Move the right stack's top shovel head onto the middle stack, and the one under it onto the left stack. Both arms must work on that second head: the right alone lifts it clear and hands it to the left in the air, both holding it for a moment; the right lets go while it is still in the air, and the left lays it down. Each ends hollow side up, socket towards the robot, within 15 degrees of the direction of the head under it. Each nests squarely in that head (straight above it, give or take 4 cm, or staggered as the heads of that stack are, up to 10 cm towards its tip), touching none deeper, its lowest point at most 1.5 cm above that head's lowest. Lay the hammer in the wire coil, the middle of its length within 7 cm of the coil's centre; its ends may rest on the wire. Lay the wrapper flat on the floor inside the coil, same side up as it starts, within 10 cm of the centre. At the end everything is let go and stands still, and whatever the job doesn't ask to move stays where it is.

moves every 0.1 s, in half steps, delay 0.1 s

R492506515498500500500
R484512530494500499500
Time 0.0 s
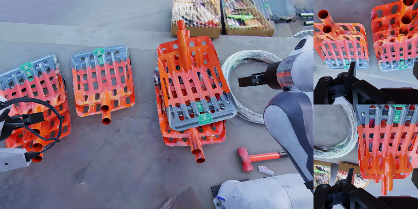C565 R583644336492588547402502479089e598599188 L407645303494589546402504481088e446599159

R465524566488500496500
R447534598482500496500
R427542632476502495495
R411550656470502494495
R403556671468502496493
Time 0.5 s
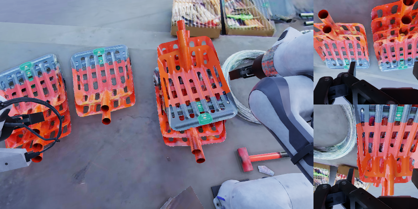C565 R576650349496592540402505478084e595586206 L407645303494589546402504481088e446599159

R402560679466502496500
R402560681466502496495
R405558677468504496500
R405556671468504496500
R406552665468504496500
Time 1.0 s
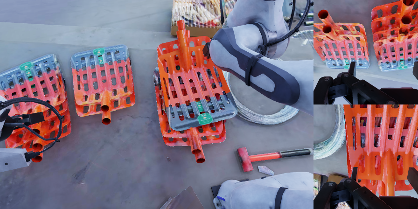C565 R561662379500598522403505477078e586574250 L407645303494589546402504481088e446599159

R406548663468504496500
R408548664469504494500
R411546658470506494494
R416546655472506494494
R428540634476504495493
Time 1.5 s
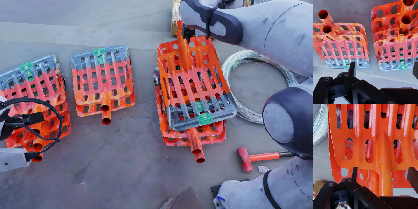C565 R546672405504600504403505477072e576584287 L407645303494589546402504481088e446599159

R439532617480504495500
R455520587486504496500
R466508562490504497500
R477498537494504497500
R486490518
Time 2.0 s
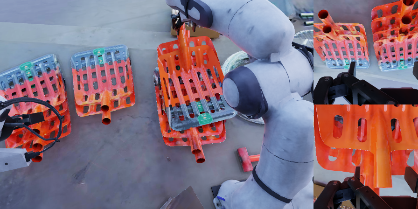C565 R539679421506600495403504476071e569603308 L407645303494589546402504481088e446599159

R491486507
R494486501
R494488497
R494492497
R494496497
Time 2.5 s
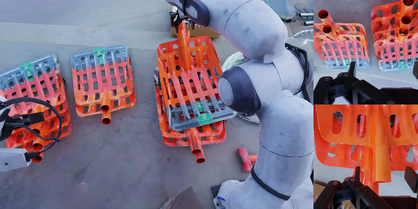C565 R538677422506600494403504477071e568606311 L407645303494589546402504481088e446599159

hold
hold
R504502502
R504500501
R504500501
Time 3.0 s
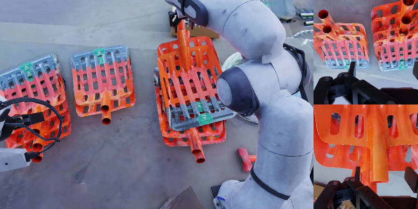C565 R537678422506600494403505478071e568607311 L407645303494589546402504481088e446599159

R504498501
R504498501
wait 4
R498518498
R499536496498500498500
R497560496494500497500
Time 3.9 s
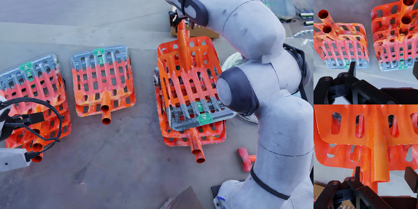C565 R537678422506600494403505478071e568608312 L407645303494589546402504481088e446599159

R499580496495500495500
R500590498495500495492
R502590500496500498492
R504588502496502498488
R506584503
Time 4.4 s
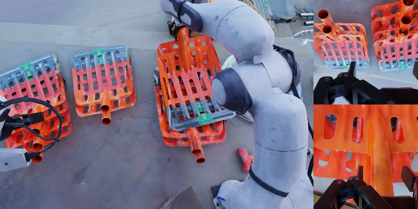C565 R537693421509599488403506477062e567613315 L407645303494589546402504481088e446599159

R506572499498502500493
R504562497498500500500
R505544489
R506532483498500500500
R506518485
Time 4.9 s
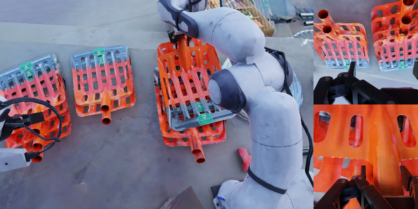C565 R538703420510598485403506477055e566617317 L407645303494589546402504481088e446599159

R504510486
R503504490
R503504492
R503502492
R503502492
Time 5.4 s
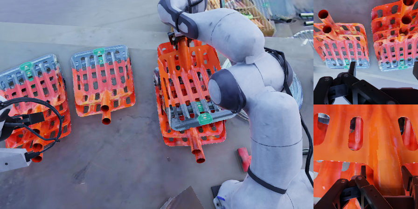C565 R538705420510598484403506477055e566617317 L407645303494589546402504481088e446599159

R503502490
R504504488
R504504486
R503504490
R503504494
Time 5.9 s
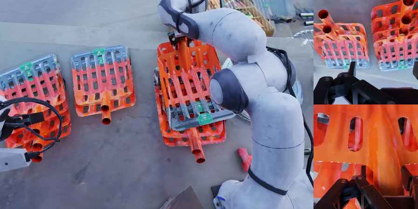C565 R538705419510598485403506477055e566615316 L407645303494589546402504481088e446599159

hold
hold
hold
hold
R500500502500500500460
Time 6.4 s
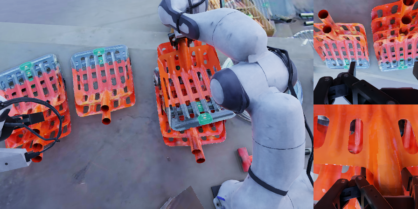C565 R538705418510598485403506477055e566614316 L407645303494589546402504481088e446599159

R500500502500500500460
R500500502500500500460
R498500502500500500464
R500500502500500500471
R500500502500500500471
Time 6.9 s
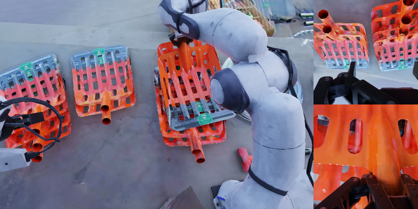C565 R539705418510598485403506478029e567614315 L407645303494589546402504481088e446599159

R500500502500500500471
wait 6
R498484498
R499466494502500502490
R497446490
R498424486506500503490
R496404481505500505490
R498388471503500504490
R499364460499500506490
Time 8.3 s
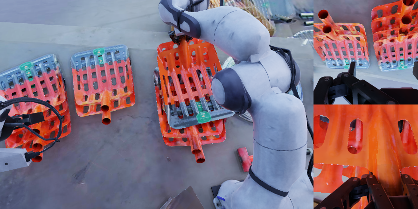C565 R538699420509599490403506478030e567611314 L407645303494589546402504481088e446599159

R501346448497498508490
R499342441493498509490
R498344437491498511490
R497370441491498511490
R494396449491498511490
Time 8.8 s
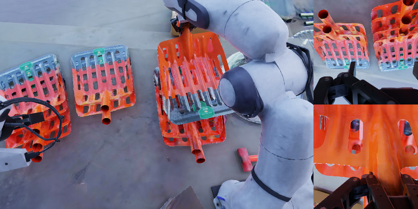C565 R539677417507599492402505479030e569603309 L407645303494589546402504481088e446599159

R491428459491496511490
R490452466491496509490
R490464470491496509490
R489468472491496509490
R489468472491496509490
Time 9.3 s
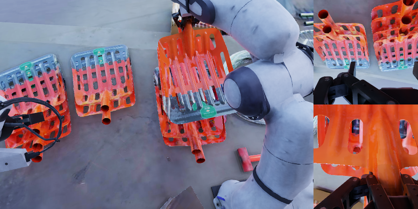C565 R539672416506599491402504480030e570600307 L407645303494589546402504481088e446599159

R489468472493494507490
R491466477493494507490
R494470481496496503490
R500478488
R501492496
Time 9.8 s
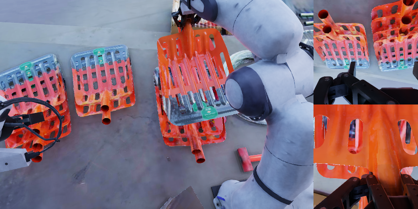C565 R538668412503599488403500478030e570599306 L407645303494589546402504481088e446599159

hold
R499510504
R499510504
R499510504
R499510506
R499506506
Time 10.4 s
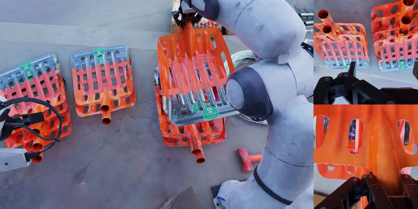C565 R538668412503599487403500477030e570599306 L407645303494589546402504481088e446599159

R499502506
R499498506
R499496506
R499496506
R499498504
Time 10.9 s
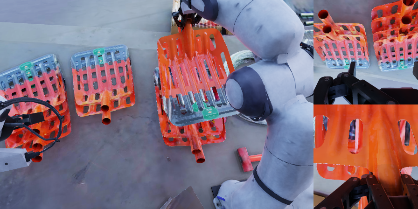C565 R538669412503599487403500477030e570599306 L407645303494589546402504481088e446599159

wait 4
R482498496500492500490
R465496491500484500490
R424490480500466500490
R391486468500452498490
R363482450501436494490
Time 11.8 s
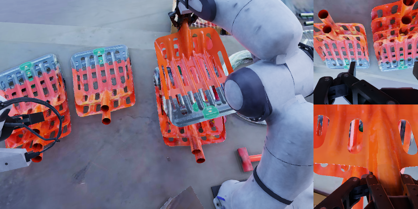C565 R529667410501599488406497466030e568600305 L407645303494589546402504481088e446599159

R349478436499426492490
R351476422499420490490
R358474415499418490490
R369476408501418490490
R377476404502416488490
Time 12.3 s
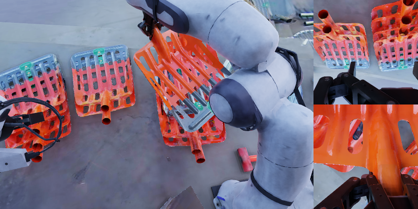C565 R497663395507599490433497426030e558600302 L407645303494589546402504481088e446599159

R384478396502414488490
R389478389504410488490
R394478386504406488490
R400480382505404489490
R414486386508400487490
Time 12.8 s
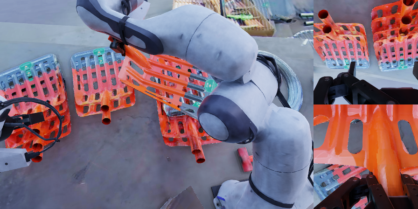C565 R470661374511599495483497402030e549600295 L407645303494589546402504481088e446599159

R423494391510398487490
R436502405511398489490
R444508420513398490490
R453516444515398492490
R458522462517396492490
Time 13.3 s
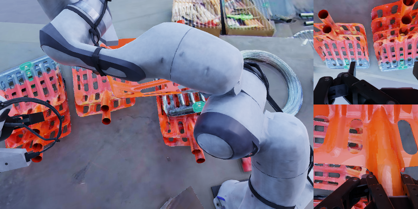C565 R453662355512599500538496408030e544598289 L407645303494589546402504481088e446599159

R465528489517398494490
R467530508519402496490
R472532531519406496490
R472534547518408498490
R471536565518410500490
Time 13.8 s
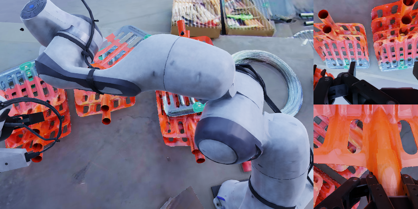C565 R444670351508599508587497450030e543599289 L407645303494589546402504481088e446599159

R468538577518410502490
R471546587518414502490
R470554591518416502490
R473568583518428504490
R474578575517438506490
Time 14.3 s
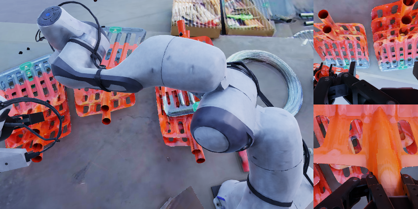C565 R442682361503599511600498494030e542603294 L407645303494589546402504481088e446599159

R476590557517454506490
R483598540517464506490
R489600525517472506490
R492596515519476507490
R492576513519480507490
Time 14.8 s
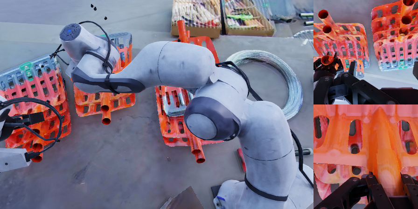C565 R442707368500599511599499516030e542612301 L407645303494589546402504481088e446599159

R492556513519482507490
R488528515519484507490
R488516513515488506490
R489518511513490506490
R489524509513490506490
